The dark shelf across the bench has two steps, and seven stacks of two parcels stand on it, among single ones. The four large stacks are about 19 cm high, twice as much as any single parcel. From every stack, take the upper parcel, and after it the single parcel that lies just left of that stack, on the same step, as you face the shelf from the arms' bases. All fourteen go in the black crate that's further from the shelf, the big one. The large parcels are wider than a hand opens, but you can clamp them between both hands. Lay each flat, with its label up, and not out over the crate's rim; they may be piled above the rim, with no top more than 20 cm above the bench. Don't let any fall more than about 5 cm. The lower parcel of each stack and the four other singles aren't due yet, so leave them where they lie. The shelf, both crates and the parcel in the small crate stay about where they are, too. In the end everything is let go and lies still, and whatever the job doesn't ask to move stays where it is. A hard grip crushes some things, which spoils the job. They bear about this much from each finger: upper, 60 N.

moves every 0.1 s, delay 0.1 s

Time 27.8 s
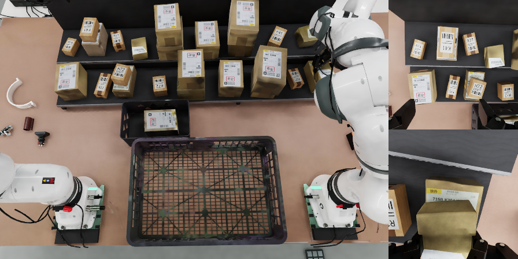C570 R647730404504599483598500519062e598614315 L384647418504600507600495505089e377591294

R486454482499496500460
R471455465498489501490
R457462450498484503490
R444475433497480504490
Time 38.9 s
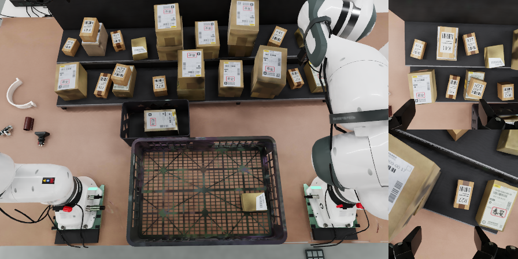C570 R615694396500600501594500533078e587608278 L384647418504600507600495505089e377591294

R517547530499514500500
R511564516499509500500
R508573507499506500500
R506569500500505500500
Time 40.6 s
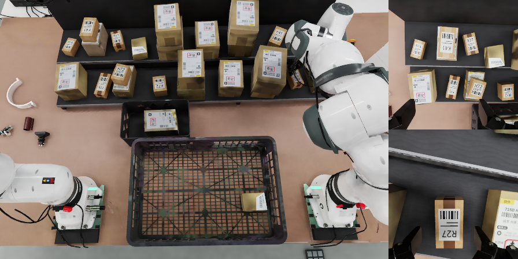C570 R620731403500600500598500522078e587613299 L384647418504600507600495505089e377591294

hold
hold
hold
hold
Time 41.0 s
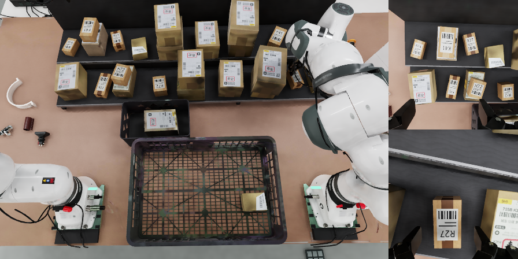C570 R620730403500600500598499522078e587613300 L384647418504600507600495505089e377591294

hold
R500508501
R501516504
R501525503
R501533502
R500532500
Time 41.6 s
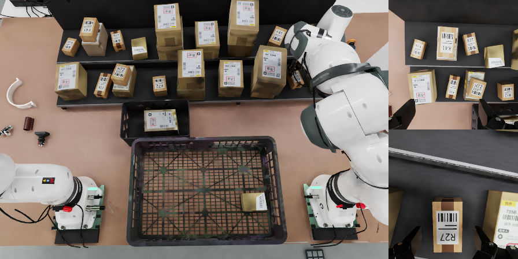C570 R620735403500600500598500522078e586615301 L384647418504600507600495505089e377591294

R499528499
R499518500500500500473
R498509501500500500473
R498503502500500501474
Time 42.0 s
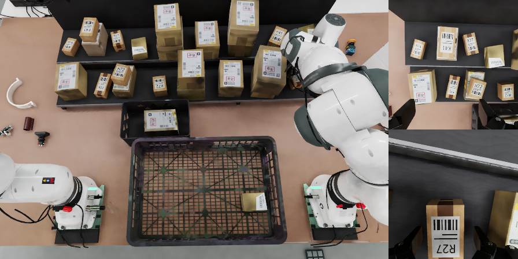C570 R621742402501600500598499522059e585618303 L384647418504600507600495505089e377591294

R497501503500500501491
R496501503
R496501503
R496500503
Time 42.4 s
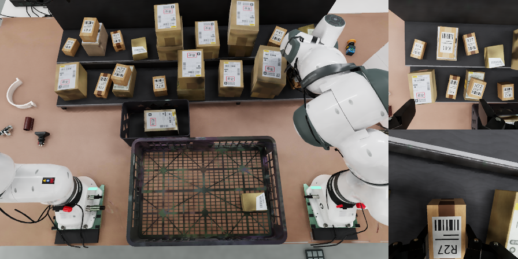C570 R621742402501600500598499522051e584618304 L384647418504600507600495505089e377591294

R496500503
R496499503
R496498502
R497498501
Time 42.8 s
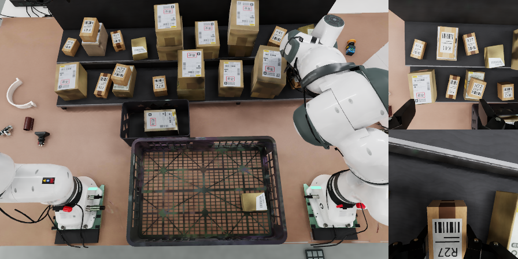C570 R620743403501600500598499522051e585618304 L384647418504600507600495505089e377591294

R498498500500501501460
R498499499500501501460
R497491496500501501460
R496482494500501501460
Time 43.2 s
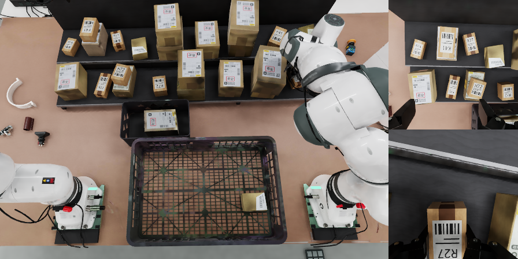C570 R620742403500600500598500522049e585617304 L384647418504600507600495505089e377591294

R497463494500501500460
R498447493
R498428490
R497417489
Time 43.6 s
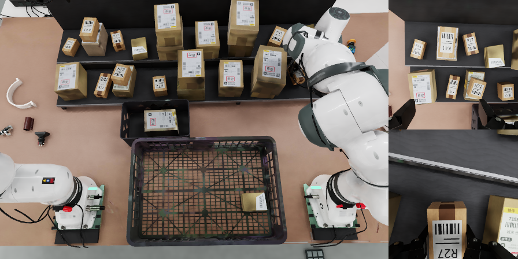C570 R620730405500600502598499522049e587613299 L384647418504600507600495505089e377591294

R497411488
R497409489
R495416480497501500490
R492423472497502499490
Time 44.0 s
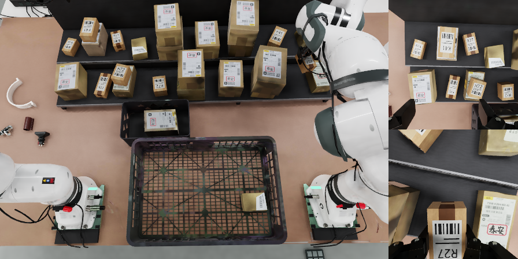C570 R619704404498600502598501522049e591606289 L384647418504600507600495505089e377591294

R480440454497503498490
R468454441497503497490
R460474427498504495490
R459489418499505493490
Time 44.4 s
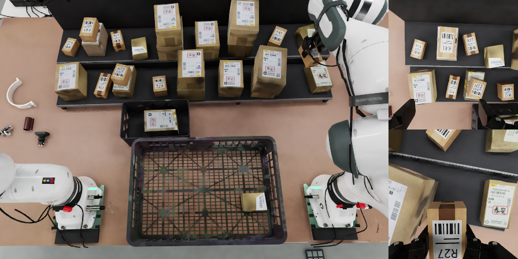C570 R609688392493600499598507520049e592604275 L384647418504600507600495505089e377591294

R462501414500506492490
R462506413502507492490
R464507415504507493490
R465506416504507494490
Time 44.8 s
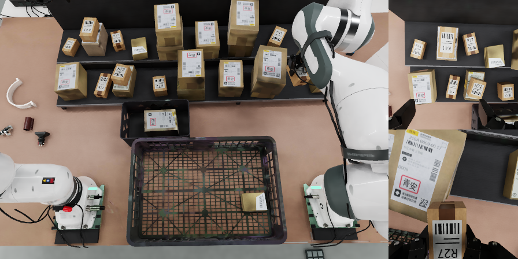C570 R594690369496600496598504517049e589610253 L384647418504600507600495505089e377591294

R465505417505507495490
R464505418505507497490
R464505419505507498490
R464505420505507498490
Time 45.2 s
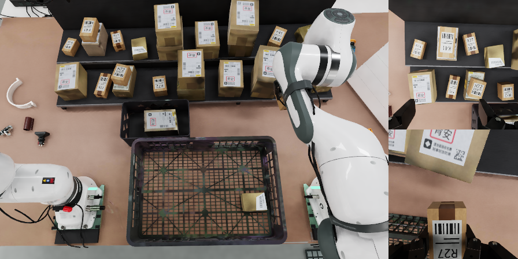C570 R580693346499600496599501512049e589622230 L384647418504600507600495505089e377591294

R464505421505507499490
R463506422505507499490
R464512425505507500490
R465519428505506500490
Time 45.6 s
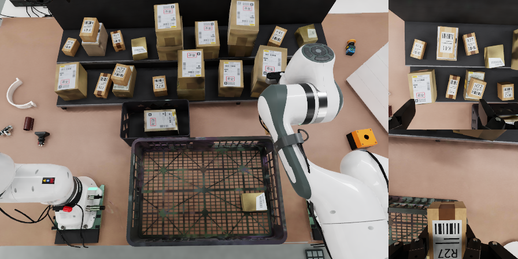C570 R565695322500600496600501507049e598634212 L384647418504600507600495505089e377591294

R471535437504506499490
R476548446504506499490
R488564463504505499490e532538472
R497574479504504500490e525531479
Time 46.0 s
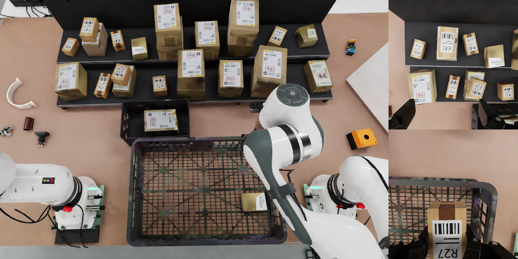C570 R553709303501600496600499504049e607644202 L384647418504600507600495505089e377591294

R504578494505503501490
R508578501504503501490
R509567504503503501490
R508557504503502501490e500512497
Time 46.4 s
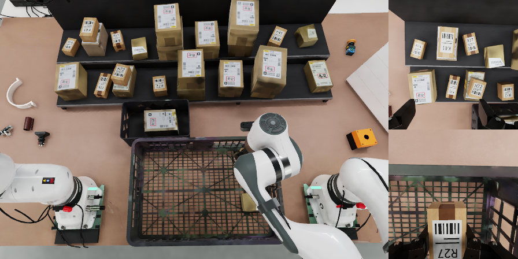C570 R553735300502600498600498503049e609651199 L384647418504600507600495505089e377591294

R505539505503502502490e500507498
R504526504502501502490
R503512503501501503490
R502502502500501503490
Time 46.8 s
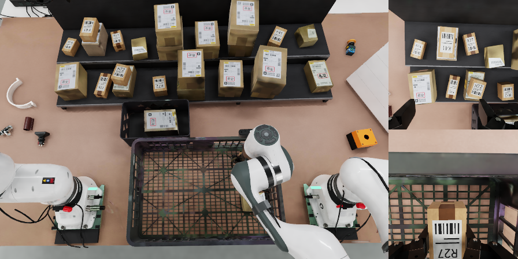C570 R554747301503600500600497502049e608654199 L384647418504600507600495505089e377591294

R501497502500501503490
R501495502
R501495502
R502495502
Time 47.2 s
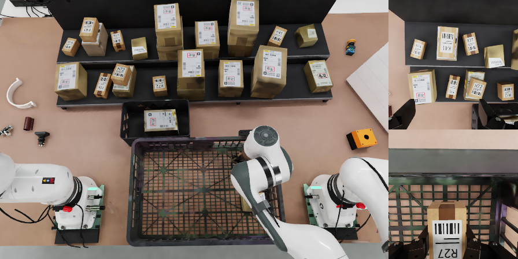C570 R554748301502600500600498502049e608654199 L384647418504600507600495505089e377591294

R502495502
R502495501
R501496500
R501497499
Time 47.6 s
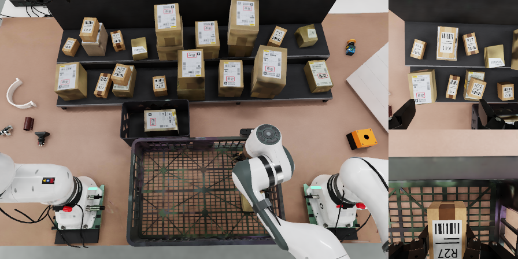C570 R554747302500600500600500501049e608653199 L384647418504600507600495505089e377591294

R500499498
R500500498
hold
hold
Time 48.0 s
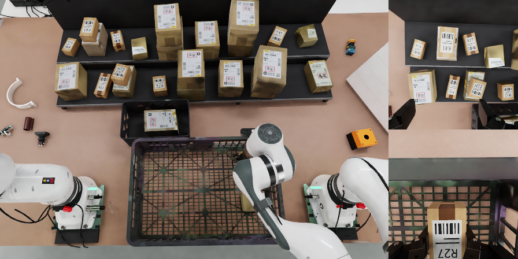C570 R554746301500600499600500501049e609653199 L384647418504600507600495505089e377591294

hold
hold
hold
hold
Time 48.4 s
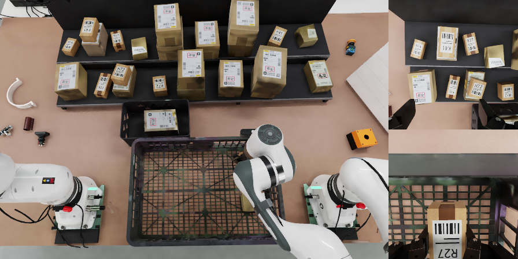C570 R554746301500600500600500502049e609653198 L384647418504600507600495505089e377591294

hold
R498506502
R496512504
R496517504
R497521504
R498520505
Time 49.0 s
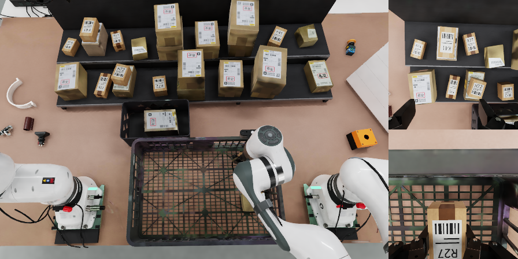C570 R554749301499600500600501501049e609653198 L384647418504600507600495505089e377591294

R497518505
R496513505500500499523
R495509505500499499523
R494506505500499499523
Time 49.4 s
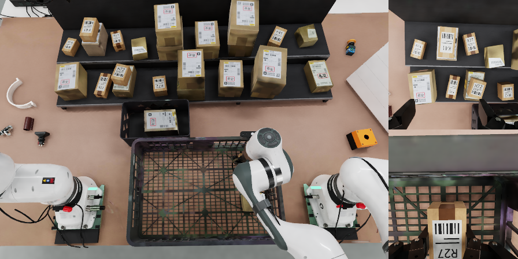C570 R555753301499600500600501500055e608654199 L384647418504600507600495505089e377591294

R494505504500499499516
R494505504
R494505504
R495504504
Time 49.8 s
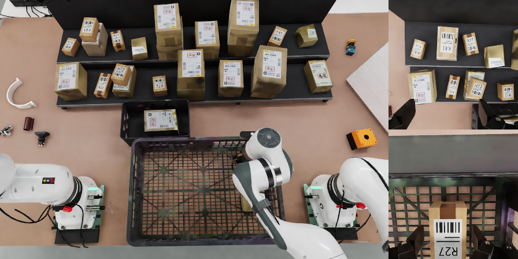C570 R554753301499600500600501501071e607654199 L384647418504600507600495505089e377591294

R497503504
R499502503
hold
hold
